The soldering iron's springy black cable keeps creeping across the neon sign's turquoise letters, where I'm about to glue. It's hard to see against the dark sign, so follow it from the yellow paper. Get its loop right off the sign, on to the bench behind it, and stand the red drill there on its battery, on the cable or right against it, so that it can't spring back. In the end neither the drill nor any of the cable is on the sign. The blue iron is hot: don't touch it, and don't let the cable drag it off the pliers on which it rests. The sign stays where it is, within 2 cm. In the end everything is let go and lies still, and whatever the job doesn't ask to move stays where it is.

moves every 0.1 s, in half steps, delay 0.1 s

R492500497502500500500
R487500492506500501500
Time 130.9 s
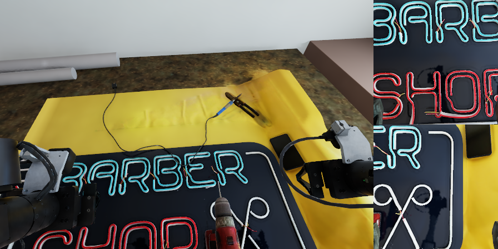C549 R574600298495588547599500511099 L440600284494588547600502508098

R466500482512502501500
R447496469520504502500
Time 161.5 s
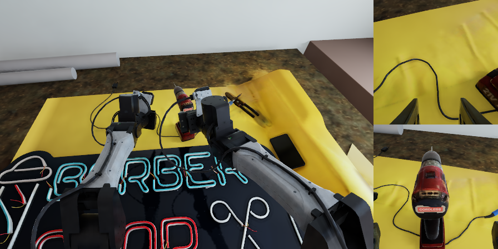C549 R504614366470537588594498533098 L462639383516557581598500481036

R504454482505502505500 L494484465484502502500
R504462486505502505500 L497474473490502503500
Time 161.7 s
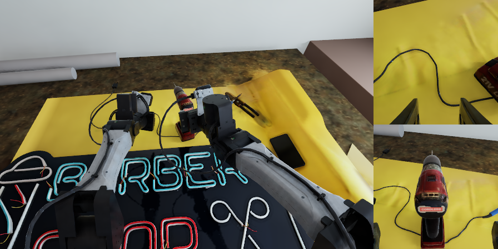C549 R505612365470537588594498533098 L461639380515562577598500481036

R502458486507502505500 L499466480
R501454488509502505500 L498464484
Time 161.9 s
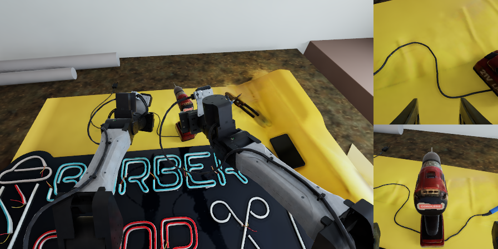C549 R505613364470538588594498533098 L460639378515565575598499481036

R501452490509500507500 L498464486500502502500
R501454492509500507500 L496468487
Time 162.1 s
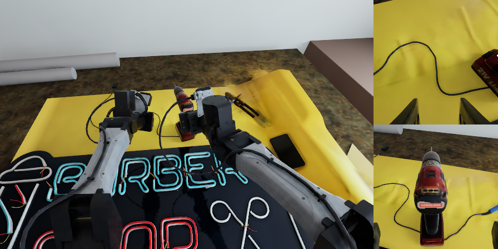C549 R505612364471538588594497533098 L460637377515565574598500480036

R500470496505500505500 L495472489498502500500
R500488500 L497474492
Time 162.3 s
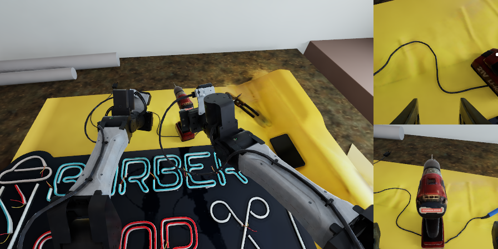C549 R505608363470535589595498533098 L460636376515566574598500480036

R498500504 L500474496
R498502504 L502480496
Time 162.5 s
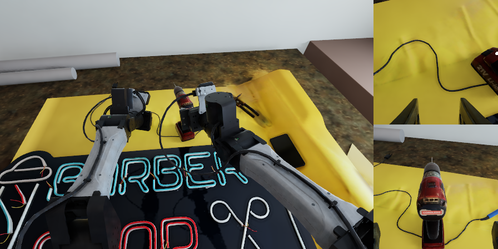C549 R505607363470534589595499532098 L459635375515567573598499481036

R498502504 L504482499
R498502504 L504482500
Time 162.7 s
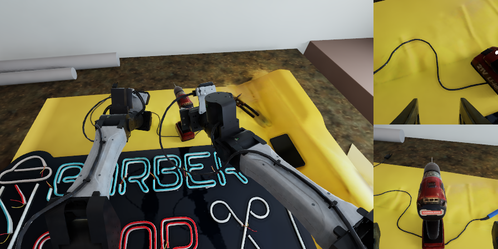C549 R505607363470534589595499532098 L459635375515567573598499481036

R498502504 L504480500
R498502504 L504480500
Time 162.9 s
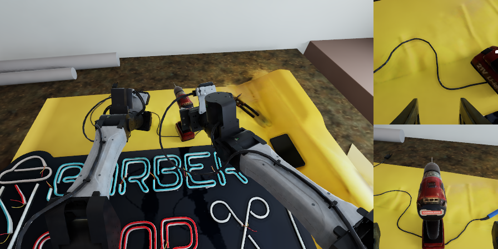C549 R505607363470534589595499532098 L459635375515567572598499481036

R498502504 L504482500
R498502504 L502484500
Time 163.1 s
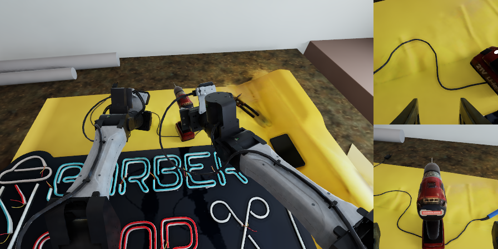C549 R505607363470534589595499532098 L459634375515567573598499480036

R498502504 L502490502
R498502504 L502496502
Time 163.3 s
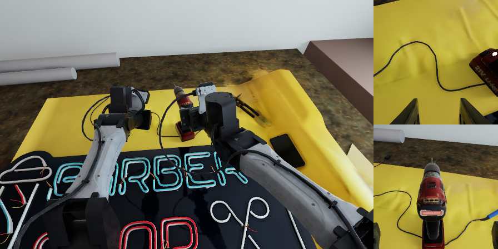C549 R505607363470534589595499532098 L460633375516566573598499480036

R498502504
R498504504 L500508500
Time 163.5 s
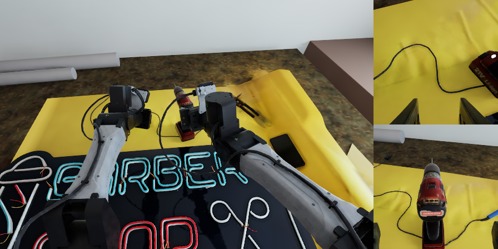C549 R505606363470534589595499532098 L460632375516565574598500480036

R498506502 L500508498
R500508502 L500508500
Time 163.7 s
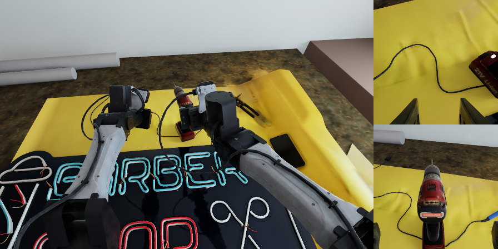C549 R505606363470534589595499532098 L460632375516565574598500480036

R500506500 L500508500
L500508500
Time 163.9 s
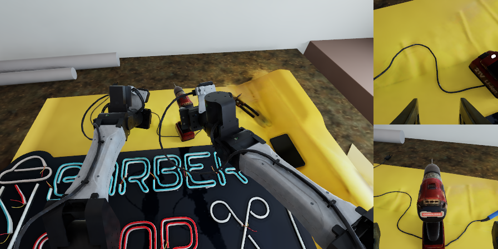C549 R505607363470534589595499532098 L460632375516565574598500480036

L500506500
L500508500
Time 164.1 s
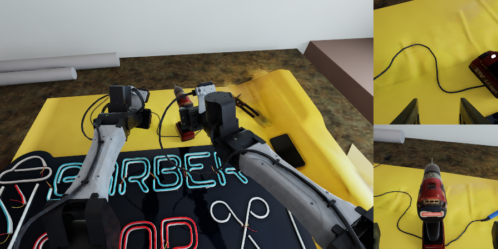C549 R505607363470534589595499532098 L460632375516565574598500480036

L500506500
L500506500
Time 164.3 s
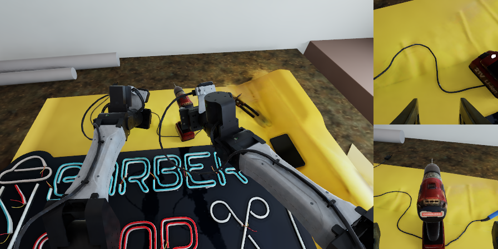C549 R505607363470534589595499532098 L460632375516565574598500480036

L500506500
L500506500
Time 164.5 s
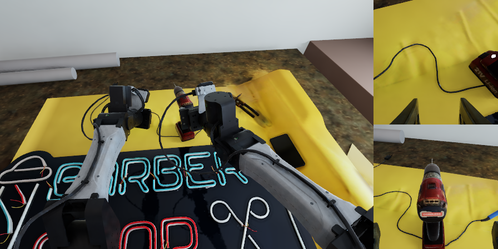C549 R505607363470534589595499532098 L460632375516565574598500480036

L500506500
L500506500
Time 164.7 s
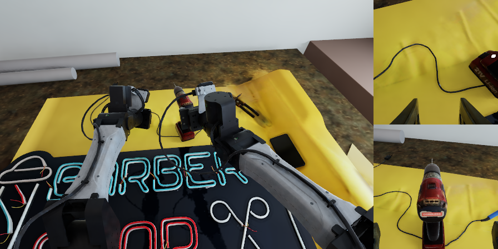C549 R505607363470534589595499532098 L460632375516565574598500480036

L500506500
L500506500
